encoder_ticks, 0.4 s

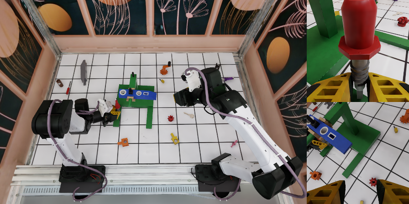R joints 27 65 66 -45 -16 3, 266 -123 268, 50 56 -67, 56 -79 -24, 37. L joints 1 104 20 47 60 31, 298 166 52, 42 -86 -30, -89 -45 4, 15. Camera -167 -5 967, 49 -1 -87, -1 -100 1
2356,2782,2795,1537,1864,2084,37,2060,3235,2278,2581,2730,2403,15

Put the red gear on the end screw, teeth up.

2356,2782,2795,1537,1864,2084,38,2035,3276,2281,2693,2716,2350,0
